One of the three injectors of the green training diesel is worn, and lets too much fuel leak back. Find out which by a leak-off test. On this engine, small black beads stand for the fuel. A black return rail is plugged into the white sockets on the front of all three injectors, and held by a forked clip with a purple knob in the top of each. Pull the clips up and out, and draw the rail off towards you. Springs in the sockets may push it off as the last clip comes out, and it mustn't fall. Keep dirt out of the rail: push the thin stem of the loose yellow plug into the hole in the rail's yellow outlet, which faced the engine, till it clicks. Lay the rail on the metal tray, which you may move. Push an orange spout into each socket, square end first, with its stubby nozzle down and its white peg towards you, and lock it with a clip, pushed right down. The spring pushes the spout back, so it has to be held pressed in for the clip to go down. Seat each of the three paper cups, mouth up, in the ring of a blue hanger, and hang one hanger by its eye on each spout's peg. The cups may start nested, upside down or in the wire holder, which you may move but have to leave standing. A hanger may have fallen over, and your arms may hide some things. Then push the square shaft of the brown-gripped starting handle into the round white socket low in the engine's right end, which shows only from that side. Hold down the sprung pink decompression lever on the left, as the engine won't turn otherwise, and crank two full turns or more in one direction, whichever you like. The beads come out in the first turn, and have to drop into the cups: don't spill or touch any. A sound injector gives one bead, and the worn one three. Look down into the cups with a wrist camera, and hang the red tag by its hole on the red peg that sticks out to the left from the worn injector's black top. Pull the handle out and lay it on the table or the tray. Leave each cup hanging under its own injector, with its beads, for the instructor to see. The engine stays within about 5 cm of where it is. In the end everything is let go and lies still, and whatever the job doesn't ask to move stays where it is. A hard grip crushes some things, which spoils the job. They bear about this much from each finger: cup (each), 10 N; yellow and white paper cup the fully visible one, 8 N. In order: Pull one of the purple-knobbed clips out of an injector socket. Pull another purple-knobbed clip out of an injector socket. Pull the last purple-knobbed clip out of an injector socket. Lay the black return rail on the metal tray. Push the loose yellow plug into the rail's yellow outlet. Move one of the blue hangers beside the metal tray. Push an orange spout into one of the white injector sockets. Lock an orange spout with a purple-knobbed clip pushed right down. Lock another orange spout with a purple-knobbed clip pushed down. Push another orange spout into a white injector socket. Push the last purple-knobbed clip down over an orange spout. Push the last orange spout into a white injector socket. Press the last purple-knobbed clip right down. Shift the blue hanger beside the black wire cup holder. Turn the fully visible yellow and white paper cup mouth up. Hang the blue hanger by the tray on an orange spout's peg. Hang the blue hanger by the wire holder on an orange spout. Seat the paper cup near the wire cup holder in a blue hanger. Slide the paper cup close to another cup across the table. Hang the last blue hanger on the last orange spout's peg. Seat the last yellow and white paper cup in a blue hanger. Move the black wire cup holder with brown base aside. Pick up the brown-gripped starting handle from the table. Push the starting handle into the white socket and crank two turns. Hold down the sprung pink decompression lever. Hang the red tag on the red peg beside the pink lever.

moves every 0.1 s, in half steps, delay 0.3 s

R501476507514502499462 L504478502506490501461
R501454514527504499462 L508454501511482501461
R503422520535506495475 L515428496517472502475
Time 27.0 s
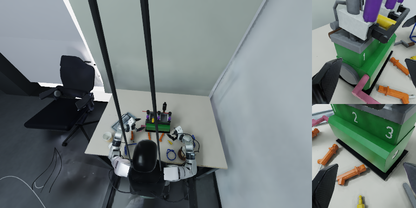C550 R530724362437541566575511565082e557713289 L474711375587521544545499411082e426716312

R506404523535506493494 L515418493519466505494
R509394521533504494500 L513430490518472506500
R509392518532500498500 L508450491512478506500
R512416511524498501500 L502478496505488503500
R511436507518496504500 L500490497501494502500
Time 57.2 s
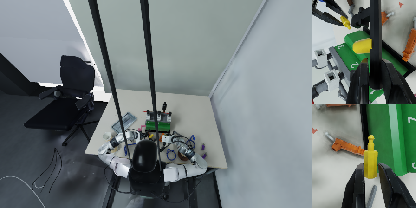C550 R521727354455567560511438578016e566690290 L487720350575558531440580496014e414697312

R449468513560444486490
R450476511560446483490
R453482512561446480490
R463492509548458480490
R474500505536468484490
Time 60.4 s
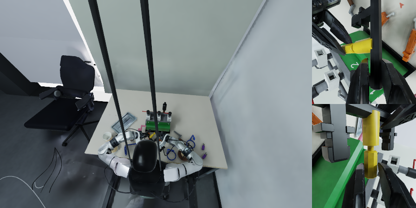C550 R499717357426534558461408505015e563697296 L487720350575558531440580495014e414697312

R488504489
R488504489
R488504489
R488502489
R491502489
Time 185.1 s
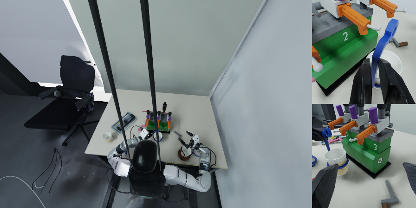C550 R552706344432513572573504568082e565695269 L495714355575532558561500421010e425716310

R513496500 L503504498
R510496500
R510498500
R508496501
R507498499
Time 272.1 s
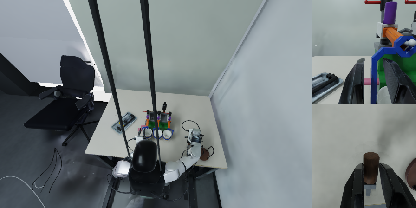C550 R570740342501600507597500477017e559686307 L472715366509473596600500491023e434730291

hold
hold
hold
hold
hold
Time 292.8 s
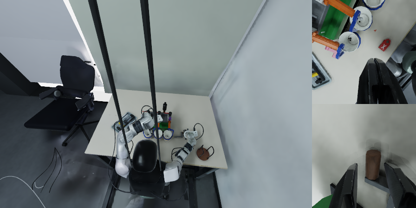C550 R566751372500583556508556417032e545712309 L493687348518598511542502409000e457646316

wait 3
R499480498 L498516497499506496540
R499456498 L496530495499510493540
R502436503511486494500 L498556484496522485540
R506422511523474487500 L500570477496532482523
R509424508539458475500 L504582466499542476510e417546525
R511428504548450467500 L511588459500546472500e421552516
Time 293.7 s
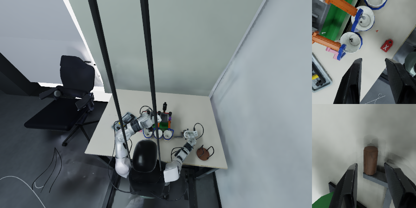C550 R566749370500585553509553416032e545713309 L491691349520597511540502409036e453649319

R509434495550448463500 L513596449497546467500
R505434493550450463500 L514598443495544465500
R504436486550454463500 L518586442500542462500
R505438481550458463500 L518582442502542458500
R504434476551460465500 L512578447504536456500
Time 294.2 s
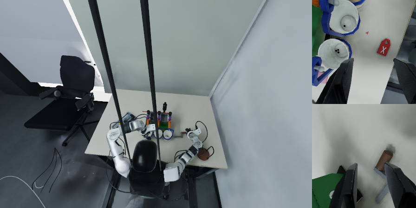C550 R569735369494565575547568444032e552712301 L490714341541591497513491401052e434663324

R505430473553462463500 L506578452506530457500
R501426466553462461500 L493578459511526463500
R499424460555460459500 L481582464515522470500
R493418452556458458500 L479564473515518480500
R489416447558458457500 L484548482513514487500e483540478
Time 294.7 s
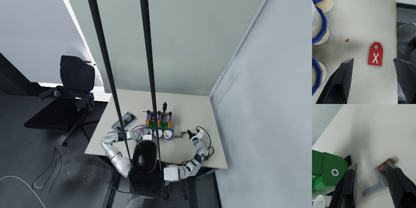C550 R570727363484543589573566481032e558711288 L489733332562578487493489401052e422679322

R481412441558456457500 L495520491509510493500e490524487
R479410438559454456500 L502502496506506495500
R468408434558452454500 L508486501505502493500
R461412431558452454500 L508490497
R464426445546462461500 L509490495
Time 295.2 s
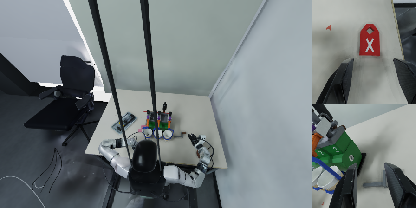C550 R567715351462516591586542528032e560710274 L485747328567572486483497402052e417689318

R472440458536472469500 L511490494
R486464476521486481500 L508492494
R497478487511494488500 L505496496
R505488493506500495500 L502498496
R509490495
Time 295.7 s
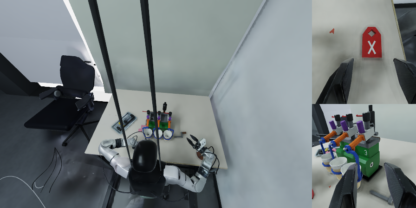C550 R558701340437500578578505563032e560709268 L485746328569571487482500402052e417689317

R509490495
R509490495
R508492497
R506496498
hold
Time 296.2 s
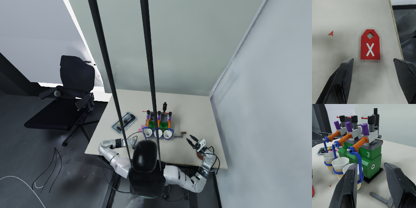C550 R558701339437500577577503563032e560709268 L486745327569571487482499402052e417689317

hold
hold
hold
hold
L516518500500502503500
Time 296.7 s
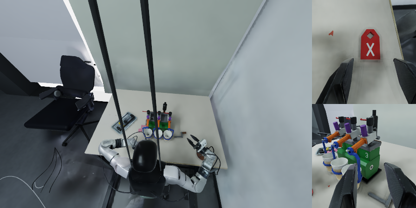C550 R559700339437499578578502563032e560708268 L486745327569571487482499402052e417690318

L531536501
L538548503499500506500
L531550504502498506500
L518532504
L504518505
L498506504
L498504501
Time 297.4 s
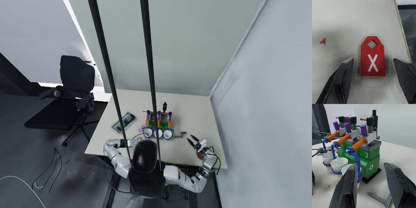C550 R559700339437500578578502563032e560708268 L493752327569571485481498402052e422695322

L499504498501502502460
L499504498501502502460
L500502500501502502461
L500502500500502500467
L498502501500500500467
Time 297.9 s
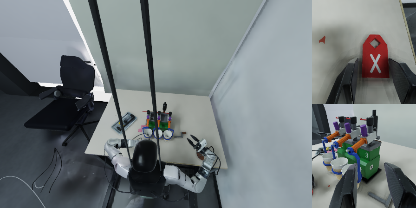C550 R559700339437500578578502563032e560708268 L493753327568572486481499402033e423696322

L498502501500500500467
L498484501
L498466501
L500450497
L506444495
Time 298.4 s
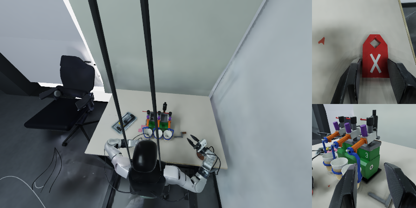C550 R559700339437500578578502563032e560708268 L493753327568572486481499402033e423695322

L506462495
L506478495
L505490496
L504490499
L504492502
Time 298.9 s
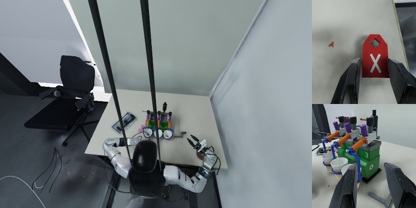C550 R559700339437500578578502563032e560708268 L492746327567573486481499402033e422691322

L506492501
L504492499
L503494500
hold
hold
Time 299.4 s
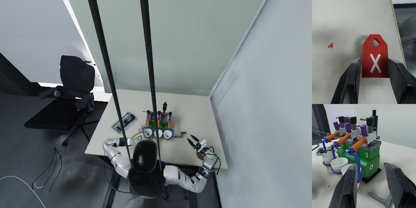C550 R559700339437500578578502563032e560708268 L493745327567573486481499402033e422691322

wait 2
L474482518500496503490
L446464535498494504490
L426442551492488493490
L424430555488486482490
L438422554482482461490
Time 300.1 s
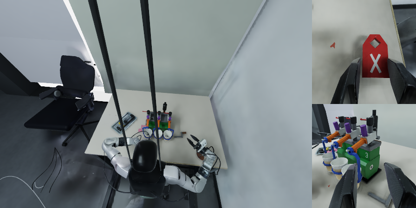C550 R559700339437500578578502563032e560708268 L490743329567573487482499402033e420689321

L456420550479480445490
L475422543473480434490
L484422544473480430490
L493426539467480429490
L497428538464482429490
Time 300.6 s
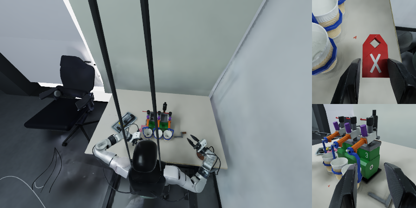C550 R559700339437500578578502563032e560708268 L477728340583554487493488401033e413684312

L498428540461482431490
L497428541458482434490
L495432545456480441490
L493436546454482445490e505536496
L492444547456482451490e503552488
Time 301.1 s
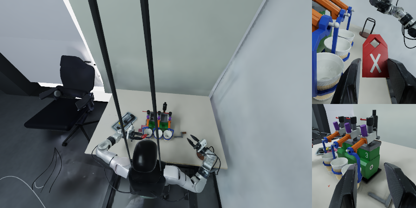C550 R559700339437500578578502563032e560708268 L476713347600502491493464407033e414691313

L491444550462482456490
L487436564469478461490
L483436572469474461490
L475448591471464464490
L468456607477456467490
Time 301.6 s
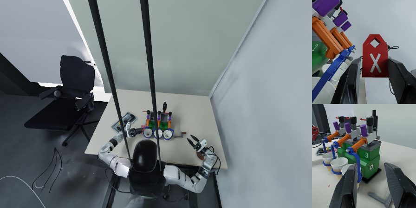C550 R559700339437500578578502563032e560708268 L475701358592463514486437424033e416702312

L470478598485458478490
L474492577493464488490
L485500542500478497490
L495502517500490500490e515512503
Le509510498
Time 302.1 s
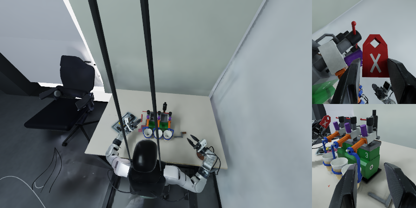C550 R559700339437500578578502563032e560708268 L471694376575449542490428431033e423712312

hold
hold
L505502496
L505502496
L503502498
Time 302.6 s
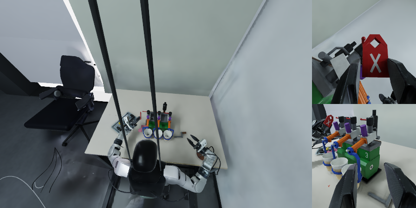C550 R559700339437500578578502563032e560708268 L469694380571448548494428431033e425714313

hold
hold
hold
hold
L500500513
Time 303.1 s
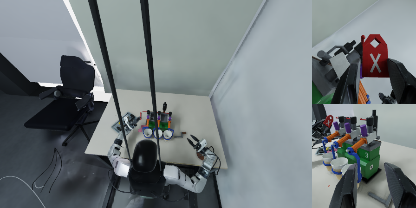C550 R559700339437500578578502563032e560708268 L469694380571448547494428431033e425714314

L501500524
L499502534
L500506536500498500490
L499506524e525502519
L499506511e519506508
L497500502
L495496504
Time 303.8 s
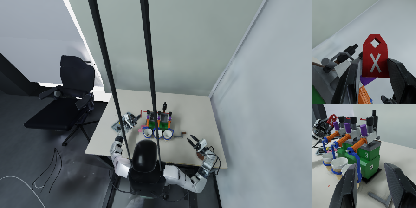C550 R559700339437500578578502563032e560708268 L470694385571448547494429430033e428712318

hold
hold
hold
hold
L502498499
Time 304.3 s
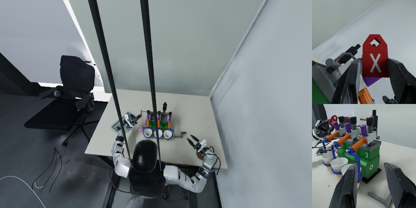C550 R559700339437500578578502563032e560708268 L470695386571448547495428430033e430713318

L505498496502502499490
L509498495
L512498496
L515498496
L516502498e517516499
L514502499e519516498
L513502497
L512500498
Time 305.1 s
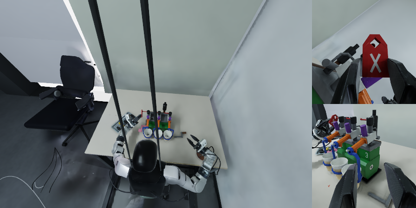C550 R559700339437500578578502563032e560708268 L472694386571447547493429430033e431713319

L515500496
L515502496
L515502496
L515502496
L510502497
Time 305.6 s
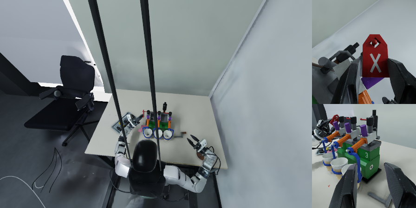C550 R559700339437500578578502563032e560708268 L475694386571448547493429430033e434716318

L508502497
L505502496
L505502496
L505502496
L505502496
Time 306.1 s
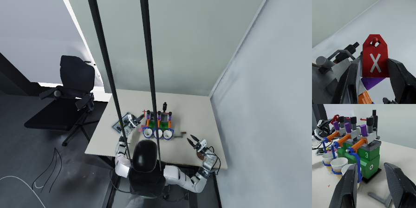C550 R559700339437500578578502563032e560708268 L476694386571447547494429430033e435716318

L505502496
hold
hold
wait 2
L500504503500498503490
L500508503
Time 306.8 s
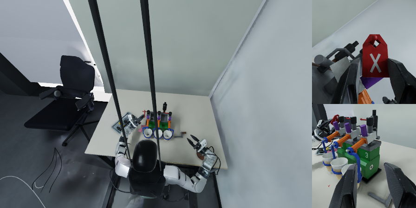C550 R559700339437500578578502563032e560708268 L477694385571448546494429430033e435716318

L501508502500498503514
L500504503500500500512
L498504501500500500510
hold
hold
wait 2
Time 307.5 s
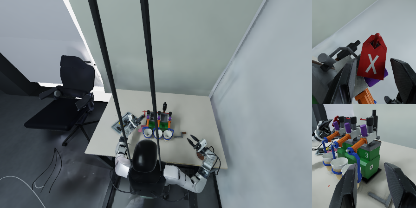C550 R559700339437500578578502563032e560708268 L477695385572448547495429430044e435717318

hold
L484512490
L468522479
L463522463
L467512455
L477500445
L484490441
L491486459
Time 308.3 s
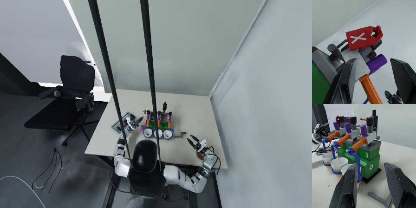C550 R559700339437500578578502563032e560708268 L472700381572450548496428431044e432718314

L495482481e501510482
L495488497e506506495
L494498499
L494502499
hold
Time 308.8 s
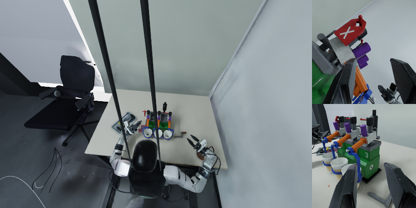C550 R559700339437500578578502563032e560708268 L470700373572448546494429430044e428722306

hold
hold
hold
hold
hold
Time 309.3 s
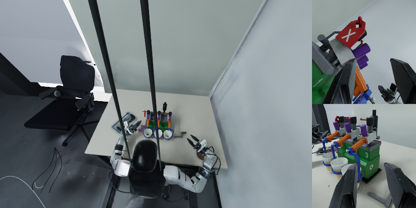C550 R559700339437500578578502563032e560708268 L470700373571448547495429430044e429722305

hold
hold
hold
hold
hold
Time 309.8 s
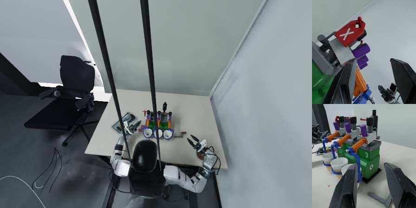C550 R559700339437500578578502563032e560708268 L469700373571448547495429430044e428722305

hold
hold
hold
hold
hold
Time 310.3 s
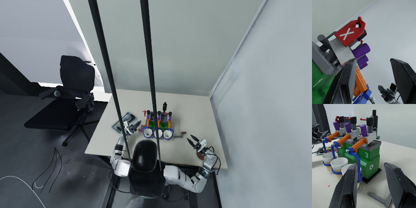C550 R559700339437500578578502563032e560708268 L469700373571448547495429430044e428722305

hold
hold
hold
